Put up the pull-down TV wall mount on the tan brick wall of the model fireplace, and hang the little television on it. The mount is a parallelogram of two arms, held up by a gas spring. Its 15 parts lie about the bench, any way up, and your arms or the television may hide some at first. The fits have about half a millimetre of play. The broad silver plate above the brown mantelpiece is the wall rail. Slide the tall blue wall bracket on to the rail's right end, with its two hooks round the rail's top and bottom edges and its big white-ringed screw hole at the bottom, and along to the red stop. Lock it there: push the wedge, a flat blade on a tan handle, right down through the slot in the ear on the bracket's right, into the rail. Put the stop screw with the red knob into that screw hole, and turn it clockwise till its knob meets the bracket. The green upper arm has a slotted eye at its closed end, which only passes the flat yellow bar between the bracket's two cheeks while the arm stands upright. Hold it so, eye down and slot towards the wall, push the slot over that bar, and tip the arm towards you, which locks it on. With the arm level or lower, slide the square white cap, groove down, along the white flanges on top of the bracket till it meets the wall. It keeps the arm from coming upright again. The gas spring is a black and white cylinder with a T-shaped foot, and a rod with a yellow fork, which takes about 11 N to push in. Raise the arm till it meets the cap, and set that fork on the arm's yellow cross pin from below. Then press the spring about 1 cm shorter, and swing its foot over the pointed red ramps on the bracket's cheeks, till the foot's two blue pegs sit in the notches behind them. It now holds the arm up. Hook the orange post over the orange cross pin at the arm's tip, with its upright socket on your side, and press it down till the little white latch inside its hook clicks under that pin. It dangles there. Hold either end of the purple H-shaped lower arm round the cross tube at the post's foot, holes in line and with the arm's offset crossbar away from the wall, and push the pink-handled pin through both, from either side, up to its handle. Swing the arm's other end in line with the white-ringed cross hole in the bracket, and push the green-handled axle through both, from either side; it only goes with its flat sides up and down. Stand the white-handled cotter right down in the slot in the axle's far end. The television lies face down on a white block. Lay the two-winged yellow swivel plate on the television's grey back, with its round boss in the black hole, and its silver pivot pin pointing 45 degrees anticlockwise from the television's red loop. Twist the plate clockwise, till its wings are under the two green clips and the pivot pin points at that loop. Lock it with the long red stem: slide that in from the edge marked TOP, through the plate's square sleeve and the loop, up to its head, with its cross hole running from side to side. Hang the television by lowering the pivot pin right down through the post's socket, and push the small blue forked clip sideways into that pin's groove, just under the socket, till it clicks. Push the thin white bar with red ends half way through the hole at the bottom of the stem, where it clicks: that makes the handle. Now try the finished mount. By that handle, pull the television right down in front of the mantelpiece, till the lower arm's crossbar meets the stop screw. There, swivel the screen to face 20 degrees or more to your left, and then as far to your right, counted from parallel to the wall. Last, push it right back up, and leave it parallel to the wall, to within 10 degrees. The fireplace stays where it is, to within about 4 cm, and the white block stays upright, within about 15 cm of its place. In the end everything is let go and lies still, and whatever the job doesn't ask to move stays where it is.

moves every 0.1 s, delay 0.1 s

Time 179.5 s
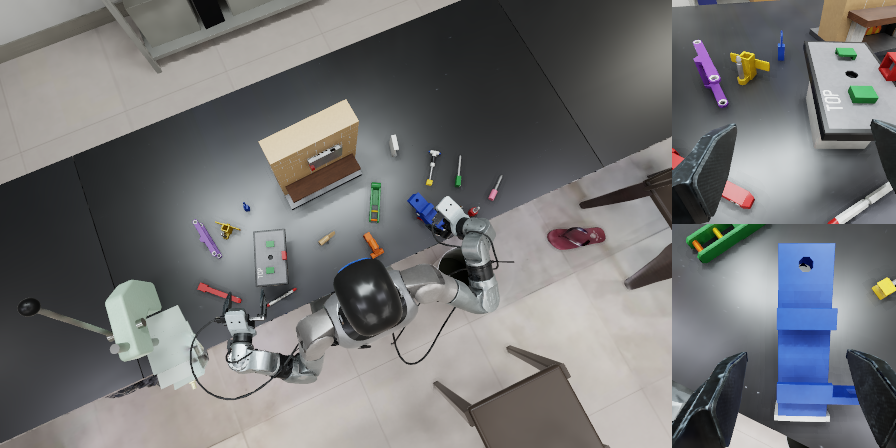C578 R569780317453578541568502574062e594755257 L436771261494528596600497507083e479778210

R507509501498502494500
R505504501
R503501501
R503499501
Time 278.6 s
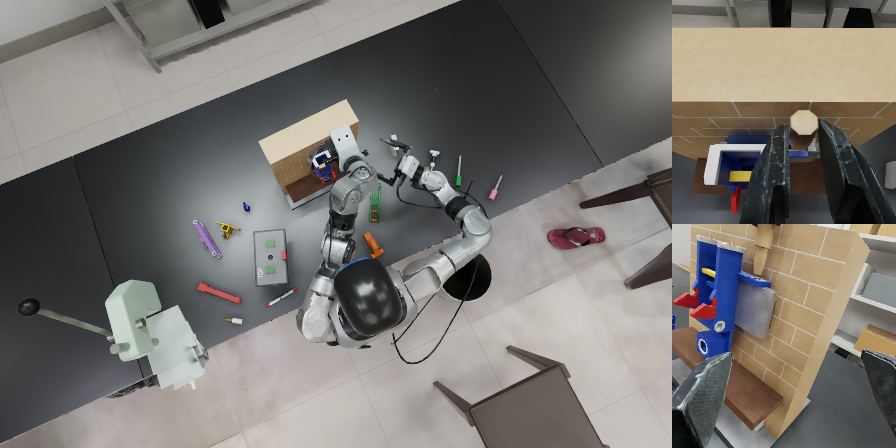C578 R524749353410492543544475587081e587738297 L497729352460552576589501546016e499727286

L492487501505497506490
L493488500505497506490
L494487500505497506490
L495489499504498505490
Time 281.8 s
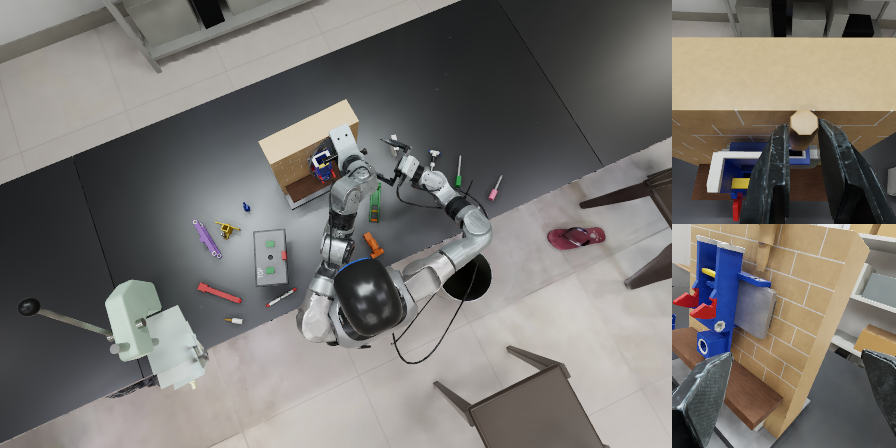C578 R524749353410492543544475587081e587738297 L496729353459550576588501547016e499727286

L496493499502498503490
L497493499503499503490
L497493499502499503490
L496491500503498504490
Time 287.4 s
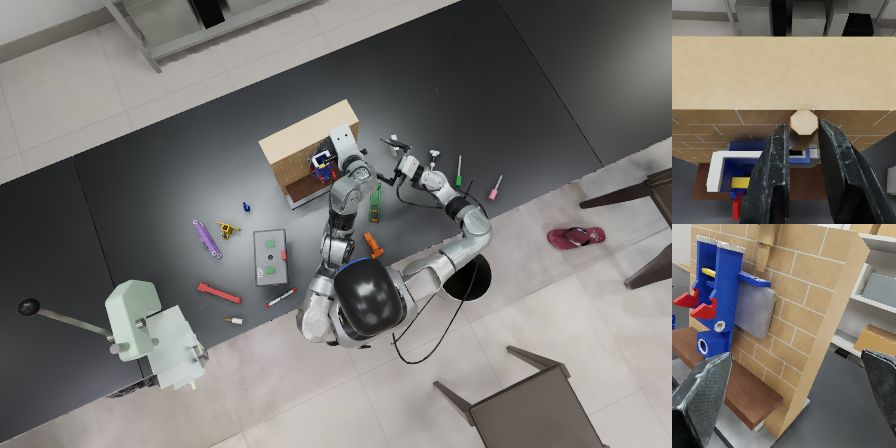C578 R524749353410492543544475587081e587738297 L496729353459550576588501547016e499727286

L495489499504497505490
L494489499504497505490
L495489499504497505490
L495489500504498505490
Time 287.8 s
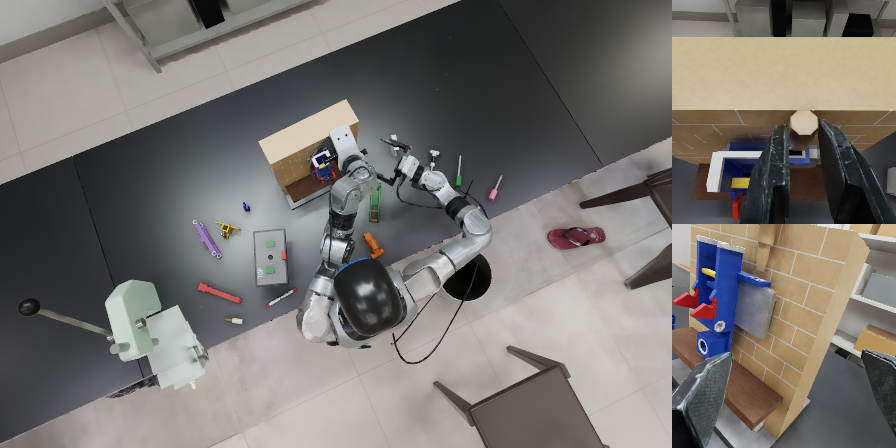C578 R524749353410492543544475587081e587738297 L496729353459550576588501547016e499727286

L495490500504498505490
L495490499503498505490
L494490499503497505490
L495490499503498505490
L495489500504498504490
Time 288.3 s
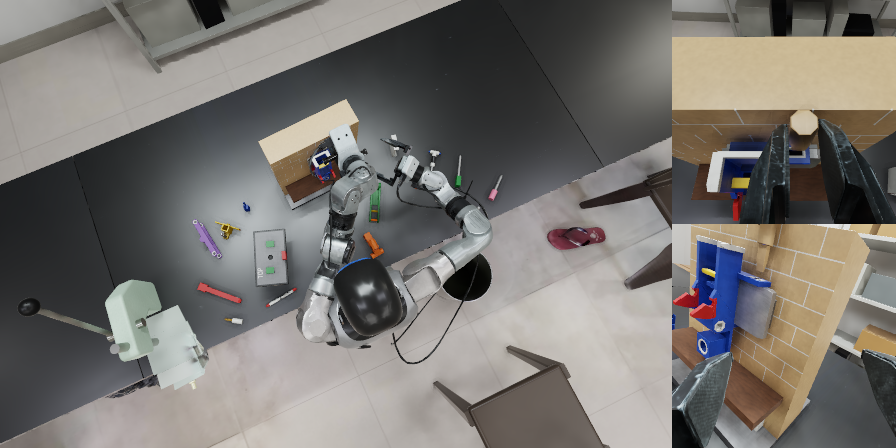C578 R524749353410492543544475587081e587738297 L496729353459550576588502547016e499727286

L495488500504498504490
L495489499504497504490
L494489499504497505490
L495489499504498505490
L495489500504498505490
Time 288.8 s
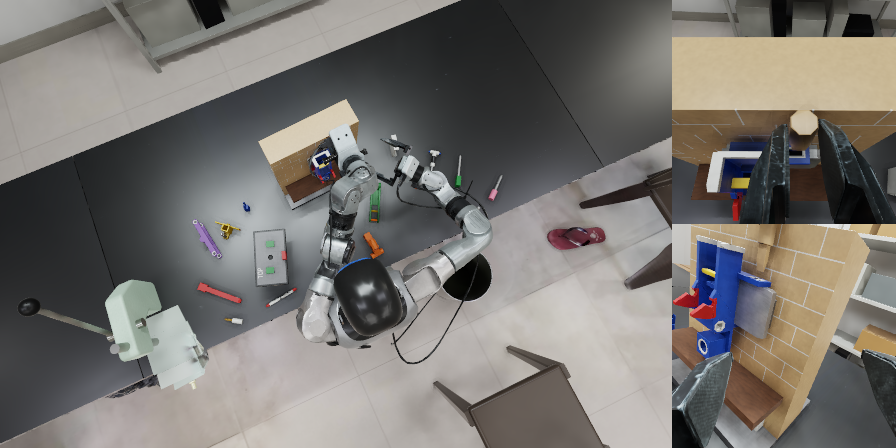C578 R524749353410492543544475587081e587738297 L496729353459550576588501547016e499727286

L495490500503498505490
L495490499503498505490
L495490499503497505490
L495488499504497504490
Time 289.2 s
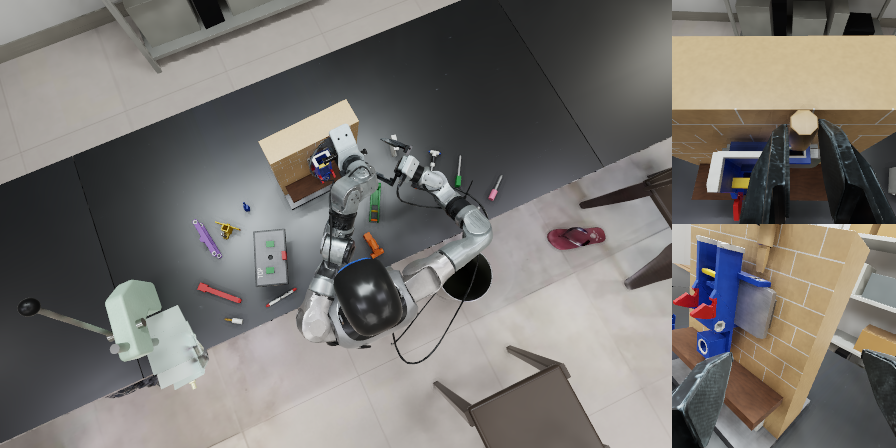C578 R524749353410492543544475587081e587738297 L496729353459550576588502547016e499727286

L495489499504498504490
L495489499504498504490
L495489499504498505490
L496490500503498505490
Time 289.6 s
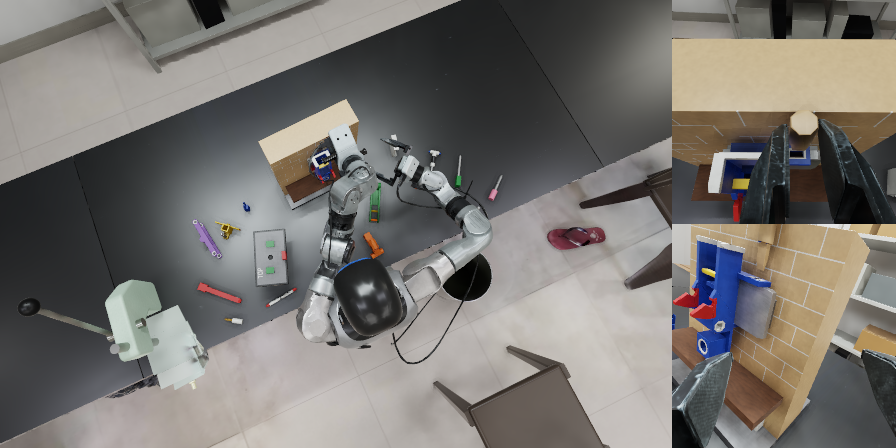C578 R524749353410492543544475587081e587738297 L496728353459550577588501547016e499727286

L496490500503498505490
L496491499503498505490
L495489499504498504490
L495489499504498504490
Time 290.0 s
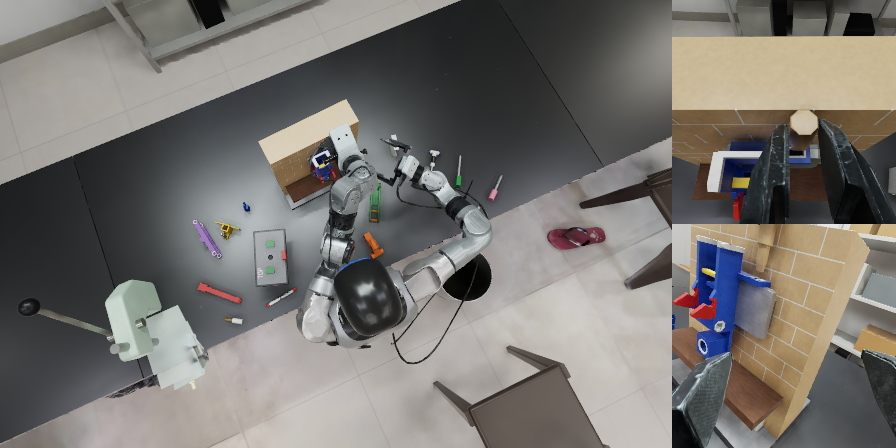C578 R524749353410492543544475587081e587738297 L496729353459550576588502547016e499726286

L496490500503498504490
L495491500503498504490
L496491500503498505490
L495490499504497505490
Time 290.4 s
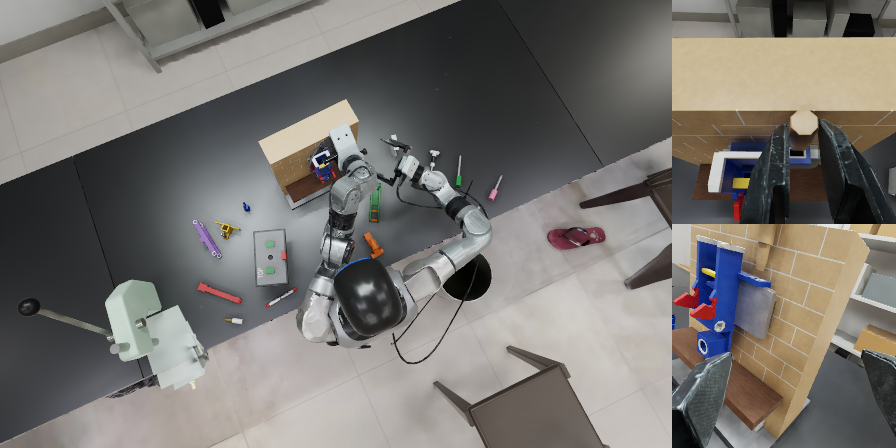C578 R524749353410492543544475587081e587738297 L496728353459550576588502547016e499726286

L495490499504497504490
L494491500504498505490
L493492500504498505490
L494494500503498506490
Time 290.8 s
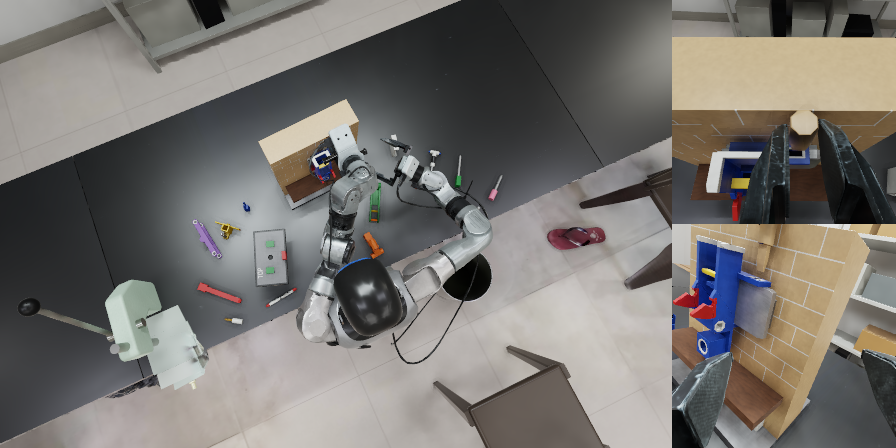C578 R524749353410492543544475587081e587738297 L496729353459550576588501547016e499727286

L495494499504498506490
L496494499503498505490
L496494499504498505490
L496494499504498505490
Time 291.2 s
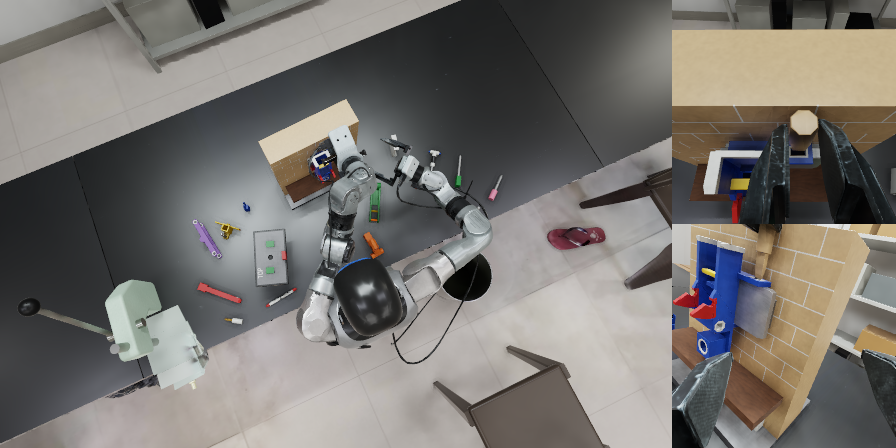C578 R524749353410492543544475587081e587738297 L496731353459550576588501547016e499729286

L495494499504498505490
L496492499504498506490
L496492499504498506490
L496494499503498506490
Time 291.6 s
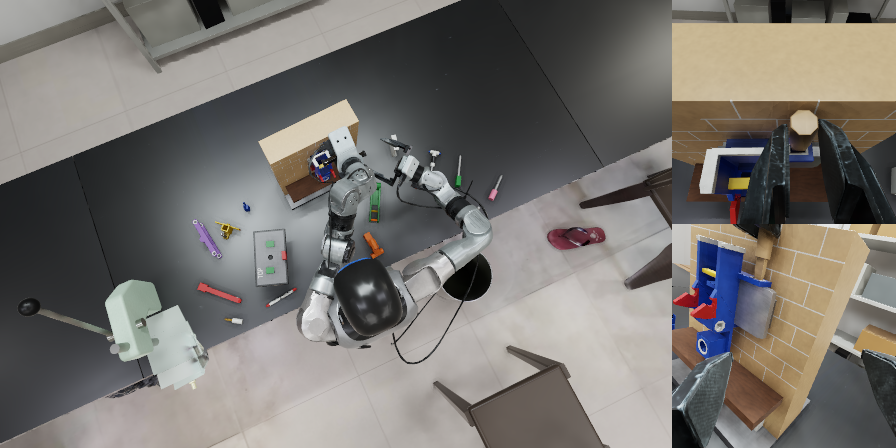C578 R524749353410492543544475587081e587738297 L496732353459550577589501546016e499731287

L497495499503498505490
L497495499503498505490
L496495499504498505490e507504498
L496494500504498505490e507504498
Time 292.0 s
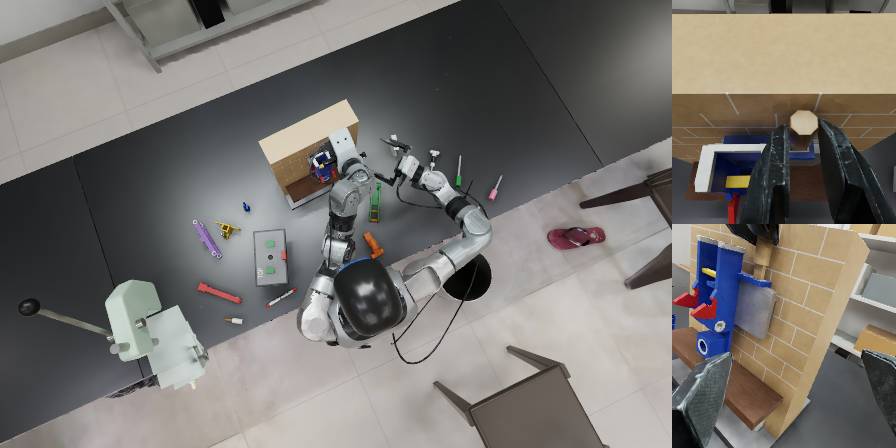C578 R524749353410492543544475587081e587738297 L496734353459550576589502546016e500732287

L494495500504497505490
L495495500503498505490
L495495499503498505490
L500500500500500500490
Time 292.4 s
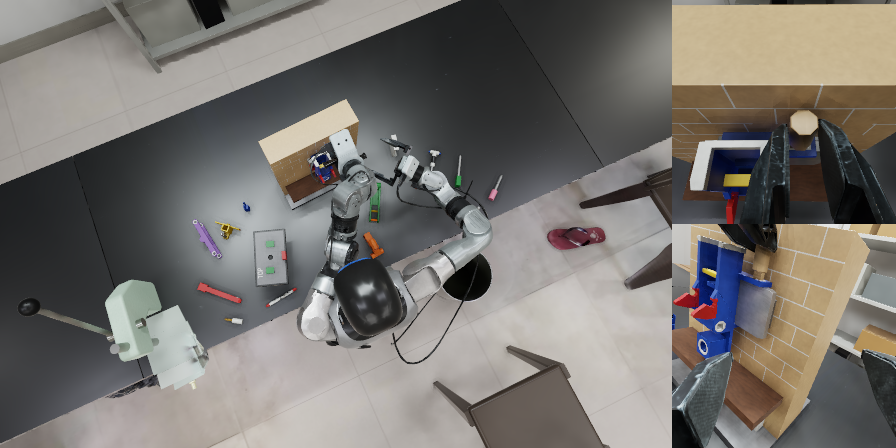C578 R524749353410492543544475587081e587738297 L496735353459550576588502547016e501734286

L500500500
L500498500
L500497500
L500497500501500503490
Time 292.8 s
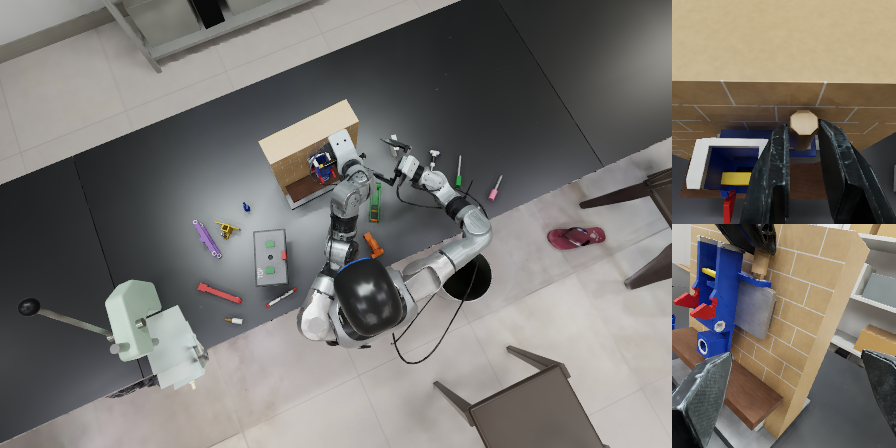C578 R524749353410492543544475587081e587738297 L496736353459551576588500547016e501734286

L500495500501500503490
L499494501501500503490
L499494501501500503514
L500494501502500504508
L498494500503500504500
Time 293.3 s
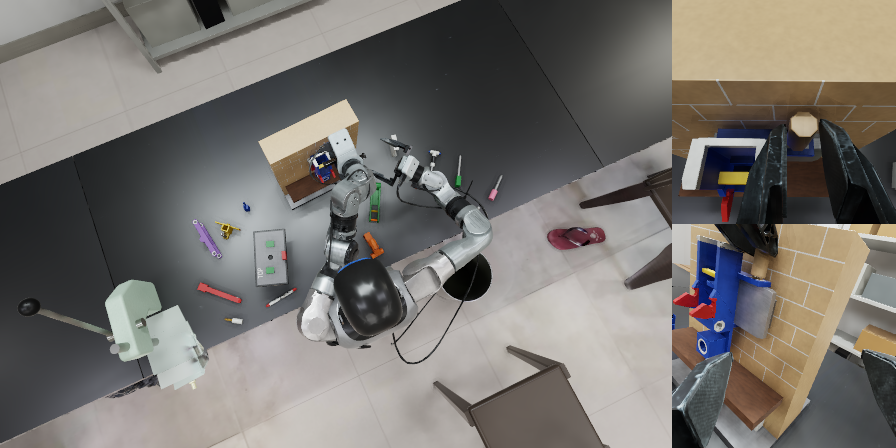C578 R524749353410492543544475587081e587738297 L497736353461553576589499546021e501733286

L496493499502498505500
L496493499502498505500
L496493499502498505500
L496493499502499504500
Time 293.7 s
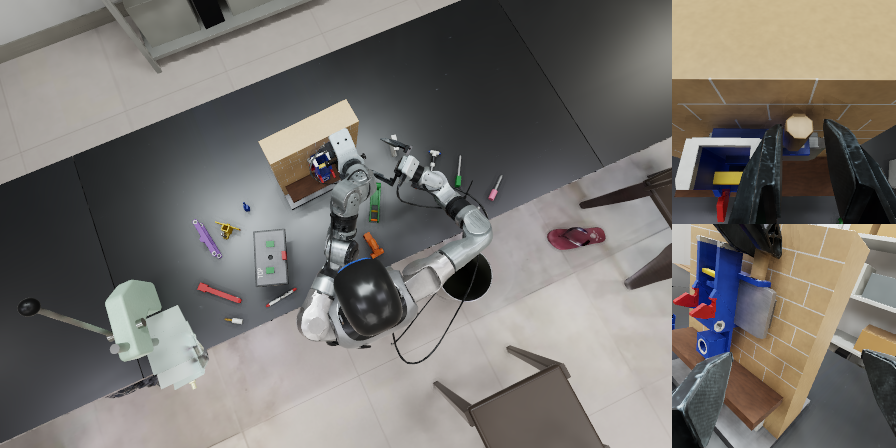C578 R524749353410492543544475587081e587738297 L497736353462553576589499546023e501733286

L496493499502499505500
L496493499502499505500
L496493500503498505500
L496493500503498504500
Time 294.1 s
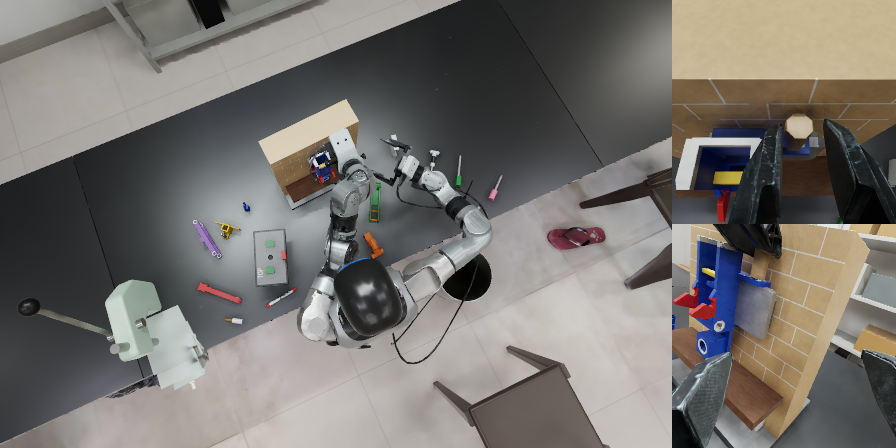C578 R524749353410492543544475587081e587738297 L497736353462553576589499545023e501733286

L496493500503498504500
L496493499502499505500
L496493499502498505500
L496493499502498505500
L496493499502498505500
L496493499502498505500
L496493499502499505500
L496493499502499505500
L496493499502499505500
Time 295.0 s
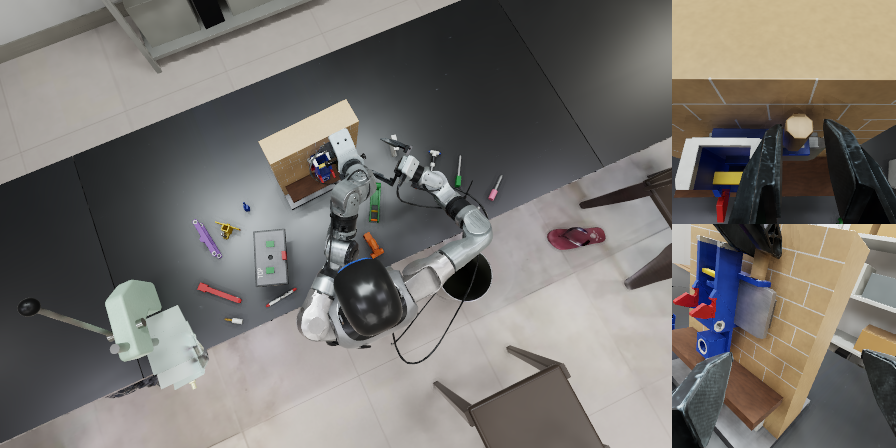C578 R524749353410492543544475587081e587738297 L497736353462553576589499545023e501733286

L496493500502498504500
L496493500503498504500
L496493500502498504500
L496493500502498504500
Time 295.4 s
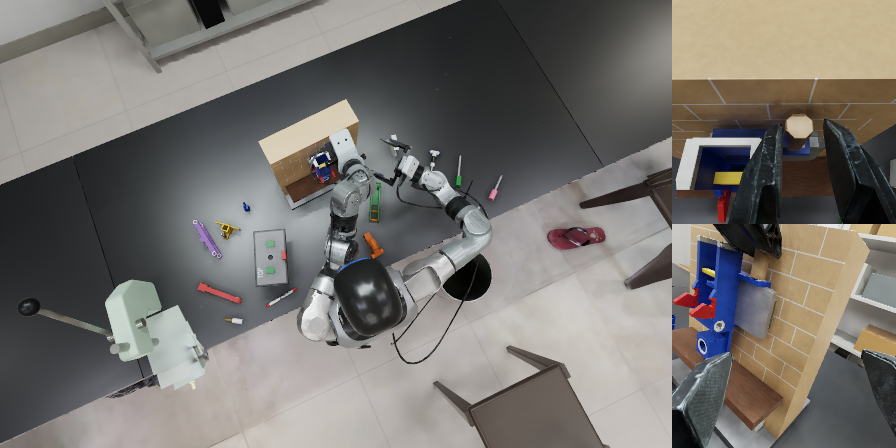C578 R524749353410492543544475587081e587738297 L497736353462552576589500545023e501733286

L497493500502499503500
L496493500503499503500
L497493500502499503500
L496493499502498503500
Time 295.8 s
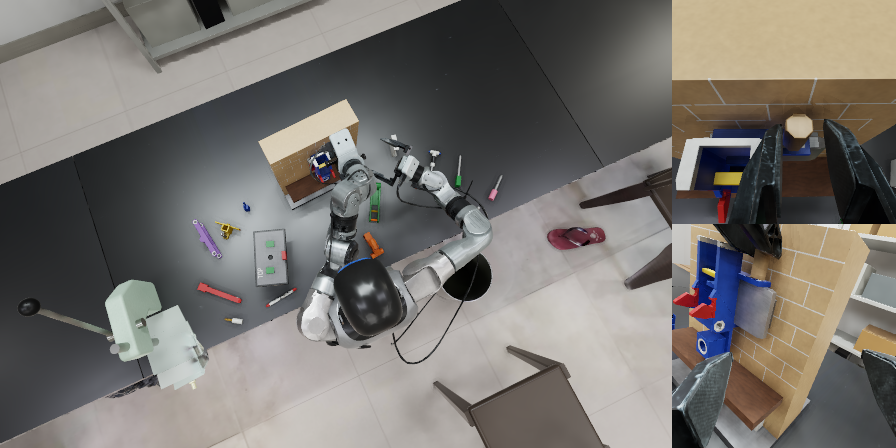C578 R524749353410492543544475587081e587738297 L497736353462552576589500545023e501733286

L496494499502498503500
L496493499503498503500
L496493500502498503500
L497493500502498503500
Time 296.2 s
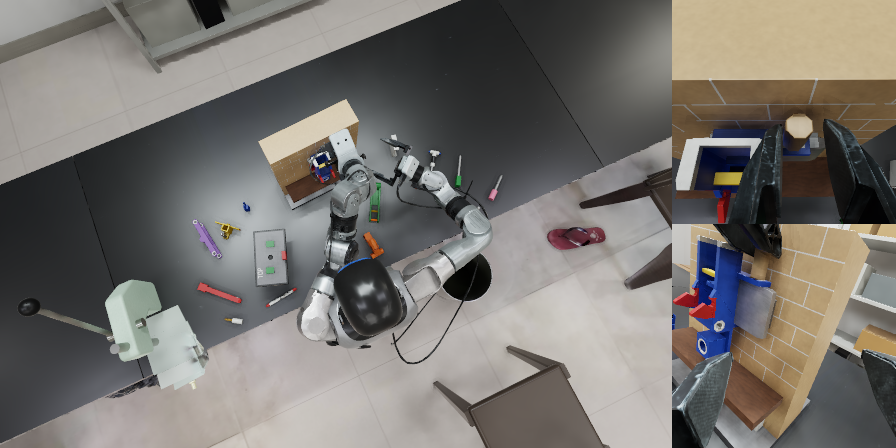C578 R524749353410492543544475587081e587738297 L497736353462552576589500545023e501733286

L497494500502499503500
L496493499502498503500
L497493499502499503500
L496494499502498503500
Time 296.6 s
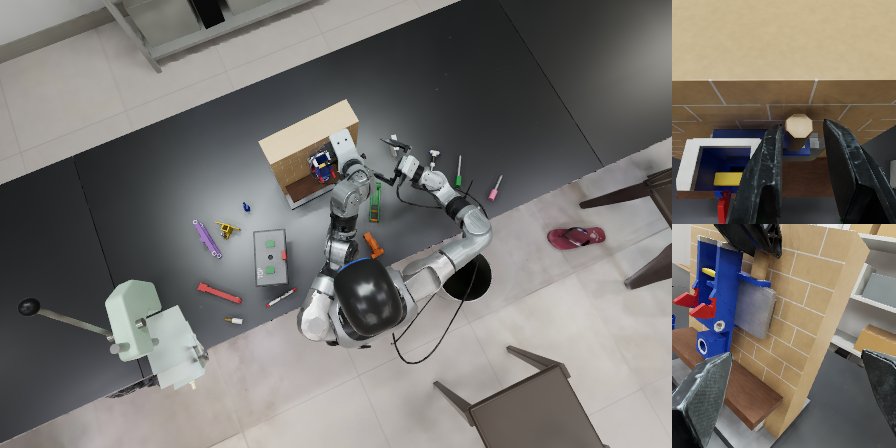C578 R524749353410492543544475587081e587738297 L497736353462552576589500545023e501733286

L497494499502498503500
R501503500499499495500 L496486497503498503500
R502506501497497490500 L496478494503497504500
R508515500494496482500 L498469493504499502500
R514523500492496478500 L501465494505502500500
